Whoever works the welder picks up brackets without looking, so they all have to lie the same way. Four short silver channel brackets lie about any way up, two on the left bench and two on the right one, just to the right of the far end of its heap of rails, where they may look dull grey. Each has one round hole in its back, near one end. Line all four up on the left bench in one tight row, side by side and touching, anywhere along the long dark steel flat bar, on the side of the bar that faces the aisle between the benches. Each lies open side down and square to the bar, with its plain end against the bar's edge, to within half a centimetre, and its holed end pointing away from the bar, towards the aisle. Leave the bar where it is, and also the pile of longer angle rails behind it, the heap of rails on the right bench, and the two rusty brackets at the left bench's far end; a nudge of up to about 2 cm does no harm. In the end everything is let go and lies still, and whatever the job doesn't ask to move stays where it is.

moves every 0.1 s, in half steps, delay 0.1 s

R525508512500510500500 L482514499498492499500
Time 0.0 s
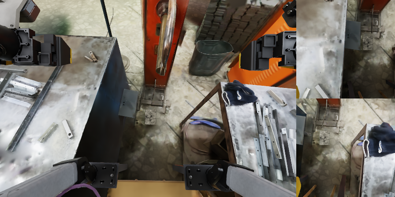C563 R572559305497588547600505496093 L437555310505587550600495497093

R550518525500520500500 L467526498494484499500
R572526535500528500500 L450538495492476498500
R585532540499532502500 L444538494494472499500
R591532539500534500500 L441540495494470499500
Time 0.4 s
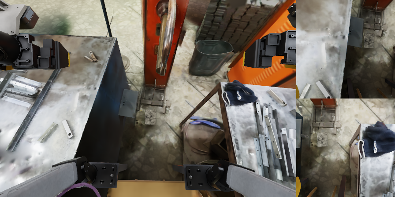C563 R580562308501589546599506486093 L431560309503589545600494506093

R564520529501524498500 L458524497497478501500
R565520523501524498500 L458524493497476501500
R572524519501526498500 L455528491497474501500
R591532518501534498500 L444540485494468499500
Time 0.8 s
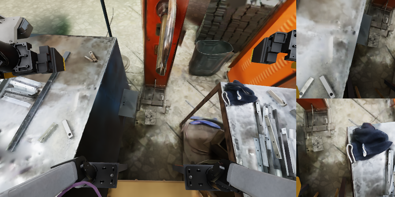C563 R590565311506589545596506475093 L425566308498591542598494518093

R573528518501528498500 L457526487497474498500
R573528513501526498500 L458524486498476499500
R579528510501528498500 L457530483498474499500
R593534506501532498500 L449540476494470499500
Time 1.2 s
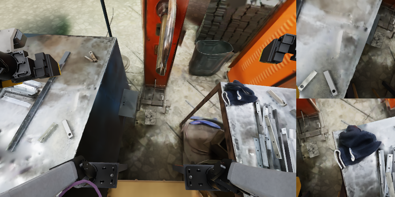C563 R601570313512589544592506462093 L418572306494592538595493530093

R575532505500526500500 L461528480496476500500
R572532501500526500500 L460524478497476501500
R576532499501526498500 L459530475497474501500
R591536493501530498500 L453540465494468499500
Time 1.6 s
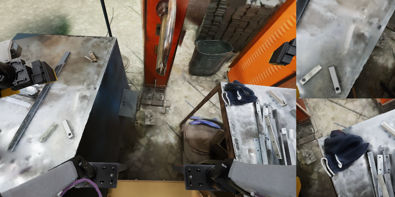C563 R612574313517589542587507451093 L412578303491594533591494541093

R574534495498526499500 L464526473497474501500
R573534492498526499500 L466522474497476501500
R576534487499526497500 L466524470497476501500
R589538481499530497500 L461532462496472500500
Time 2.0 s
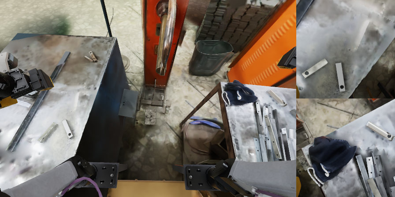C563 R623579311521590539580507441093 L406583299489595529585494552093

R574534482499526497500 L472524468497478501500
R571538480498526499500 L474520472497480501500
R573538476500526500500 L477520471499480502500
R581542470500530500500 L476524466497476501500
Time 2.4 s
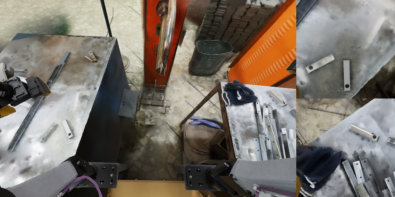C563 R633583308526590536573506432093 L402588295488596525579495561093

R564536476498524499500 L483516472497482501500
R554534477498520499500 L485508478498484503500
R547528481499518497500 L486506481500486504500
R550530475499518497500 L486508476499486502500
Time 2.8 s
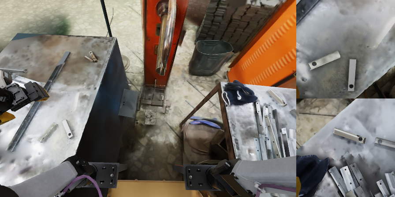C563 R641587304529590533566506425093 L399592292487597522575495566093

R548532476498518499500 L489508475499486502500
R537526484497514501500 L492502482499488502500
R530522487498512499500 L496500486501492503500
R528520486498512499500 L497496489501494503500
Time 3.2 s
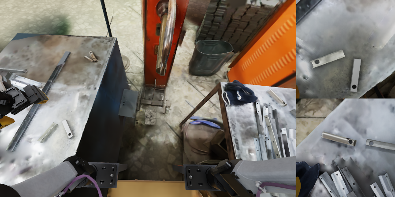C563 R646591302531590531562506421093 L398593290487597520572496569093

R529516484498512499500 L497496489501494503500
R528520483498512499500 L497494489
R528522483497512501500 L499494490
R527520485498512499500 L499494490
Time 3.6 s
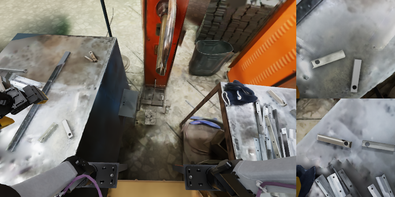C563 R648591300532590531559506420093 L398593289486597520571496570093

R524520486497510501500 L501496494
R520516488497508501500 L500500496
R514516492497508501500 L502502497
R513512493498506499500 L502502497
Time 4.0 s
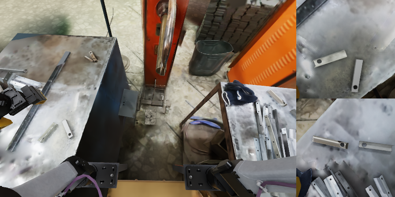C563 R650592299533590530558506418093 L397593289484597520571496571093

R513510493498506499500
R511510492498506499500
R508510493
R507510495
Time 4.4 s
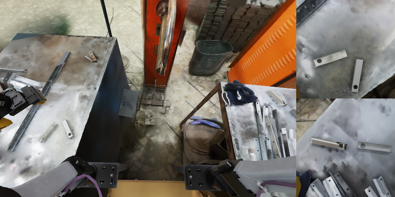C563 R651593299534590529556505417093 L397593289484597520570496571093

R504508497
R501504498
hold
hold
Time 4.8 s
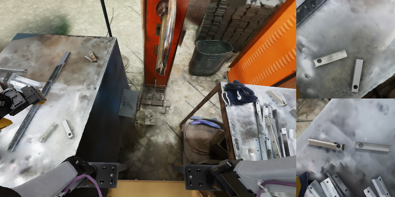C563 R651594299534590528555505417093 L397593289484597520570496571093

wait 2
R500498500483460489494 L521524491492506493494
R500498500467418477494 L538548485486510488494
R500498500469424478488 L535544487488510489488
R499498502467418477488 L540546486486514488488
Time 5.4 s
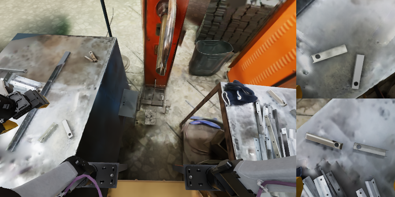C563 R652594298533590527572494431084 L401598286489598516571497571084

R499498502465416476488 L546546487486518488488
R499498502460406473488 L559560480481522485488
R497498501455392470488 L558566477481522485488
R496498503450380466488 L553568475483520486488
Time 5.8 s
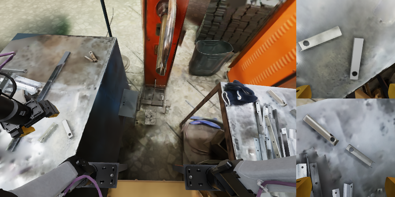C563 R652594299533591525591476468065 L408607282498600507575497566065

R496498503458398472488 L537550484490516490488
R498514529471422486488 L519546499496512495488
R499528555481446501490 L505544512502510501490
R498528561489462508494 L501540514503510502494
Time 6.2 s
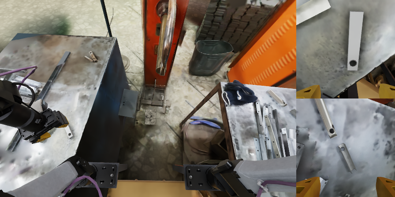C563 R653596300532592522593466510048 L413616278503600501577497564048

R491528570493468512500 L501528514502508501500
R477524574494470515500 L497514517503508502500
R475520573496472516500 L498510515502508501500
R467534576496474520500 L500510512500508500500
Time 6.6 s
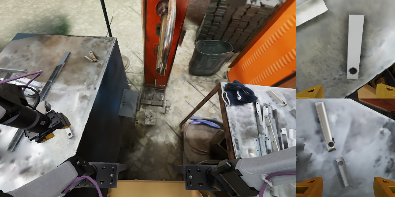C563 R656603310526594521593469521047 L413618279502600502577497564046

R460540567496476523500 L503508511498508499500
R461534558496478523500 L504508509499508497500
R462530548497480521500 L503508506499506497500
R465524538498482520500 L501506503
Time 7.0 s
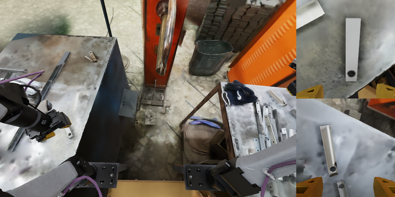C563 R655611318519596519593476529047 L413619280502600502579497562046

R465520531498484520500 L501502503
R467518527497486517500
R467508523498488515500
R466506520498488515500
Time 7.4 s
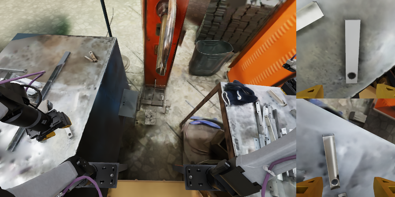C563 R654615321515597518593480531047 L413619280502600502579497561046

R470506517499488513500
R471510516498490515500
R469514515498490515500
R471514516498490515500
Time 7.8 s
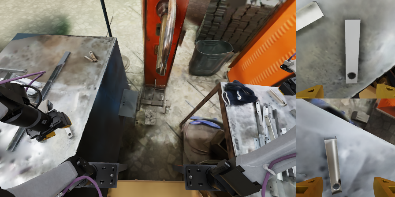C563 R654618321513598516593483532047 L413619280502600502579497561046

R469508515499490513500
R471500516499490513500
R471494516502490513500
R471494516502490513500
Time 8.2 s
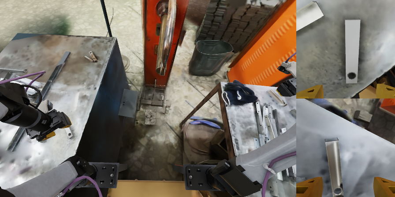C563 R654619321512598515593484532047 L413619280502600502579497561046

R469494515502490513500
R470494513500490512500
R473496512501492510500
R478500506501494507500
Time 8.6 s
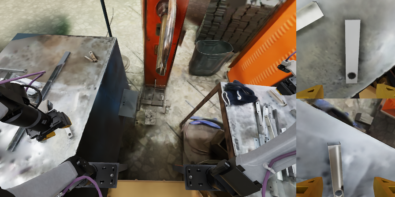C563 R652618323508598517593486535047 L413619280502600502579497561046

R487502499500496504500
R495502497
R500502496
R500500496
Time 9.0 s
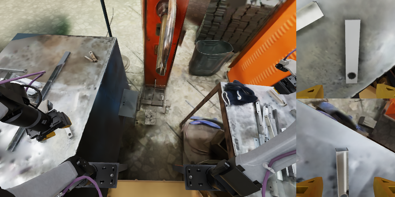C563 R650619323506598517592488537047 L413619280502600502579497561046

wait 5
R498516499495500504500 L503514502
R499530502493500508500 L505530503
R498542503491498511500 L505542503502500501500
R502546505491498511500 L504546505
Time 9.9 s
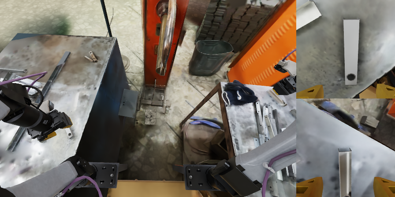C563 R649622323503599514593492537047 L414622280503600501580497560046

R502534505495498509500 L500538509504498505500
R501520507 L496532511506498506500
R502512508 L494528510504498505500
R504514509 L494526506504498505500
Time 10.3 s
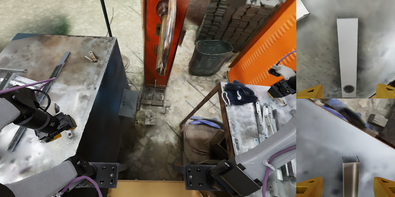C563 R649627323499599511593497538047 L415627280503600501580497559046

R504516509 L494522506
R504522509 L496522503
R504528509 L495522504
R504532509 L496522503
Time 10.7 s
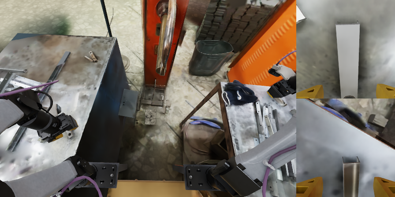C563 R649628323499599511593497538047 L414629280502600502580497559046

R502528508 L496516503
R504524509 L496510503
R504518509 L499508502
R504516509 L500508500
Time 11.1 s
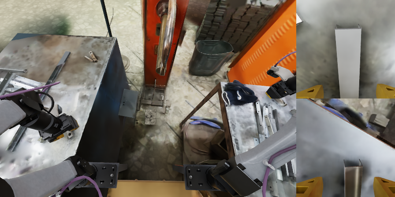C563 R649629323499599511593497538047 L414630281502600502580497559046

R504516509502500501494 L500508500502498501494
R502516508502500501494 L498506499500498500494
R502514508502500501488 L497502501500498500488
R503504506503500499488 L497502501500498500488
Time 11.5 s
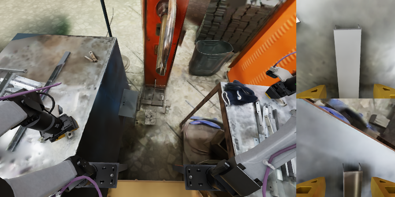C563 R649631323498599511593498538037 L414631281502600502580497560037

R503500506501500498488 L498500499500498500488
R503500504500500500488 L498500499500498500488
R501500503500500500488 L499500497500498500488
R501498503500500500488 L501500498500500500488
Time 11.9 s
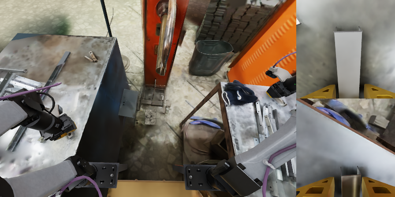C563 R649632324498599512593497538019 L414631281502600503580497560019

R503498504500500500490 L501500498500500500490
R503498502500500500494 L501500498500500500494
R500498500500500500494 L501500498500500500494
R497498498498500499494 L501500498500500500494
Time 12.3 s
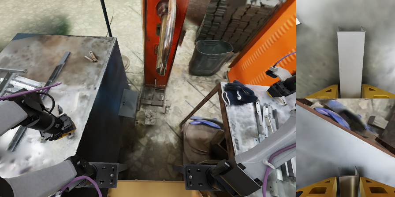C563 R650632324499599512593497538019 L414631281502600503580497560018

R497498498498500499504 L501500498500500500504
R497498498
R497498496
R497498496
R497498496
R497498496
hold
hold
R497498496
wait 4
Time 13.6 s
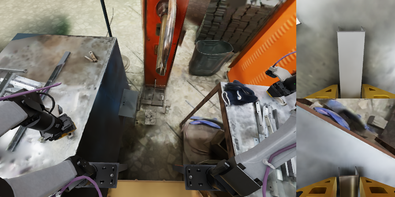C563 R650632324499599512592496538019 L414631281502600503580497560018

hold
L500472500
L501446498
L487414523500492500500
L469390551502482501500
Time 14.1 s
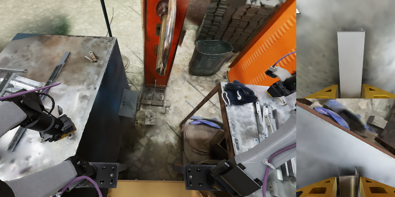C563 R650632324499599512592496538019 L415628280503600501580497561018

L455400573502472501500
L461430570497468496500
L469456563493466492500
L470466566495464493500
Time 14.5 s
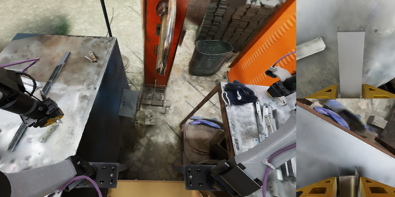C563 R650632324499599512592496538019 L406615292501600504570496571018

L464466576497464496500
L464470581499464497500
L465478584499462497500
L467484584497460496500
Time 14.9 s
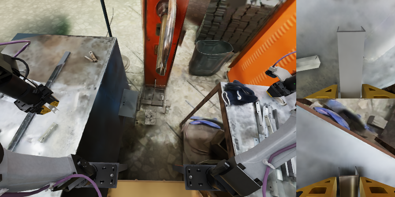C563 R650632324499599512592496538019 L400612303501600504557496582018

L469488581497462496500
L470496582497462496500
L470502582497460496500
L473504577499464497500
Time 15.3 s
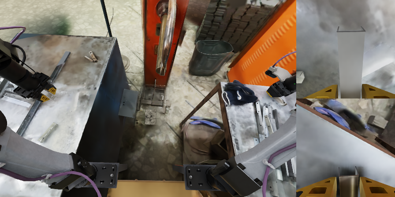C563 R649632324499599512592496538019 L393612316501600504541496591018

L475514578499462497500
L478520577498462495500
L482520570498466495500
L486528558497470496500
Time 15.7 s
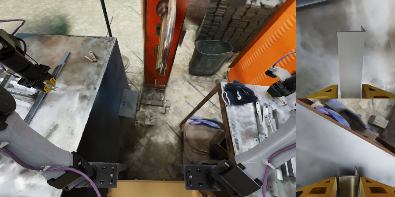C563 R649632324499599511592497538019 L388615327501600505524495597018

L494528544497476496500
L495528538497480496500
L494526536499484497500
L496516528499490497500
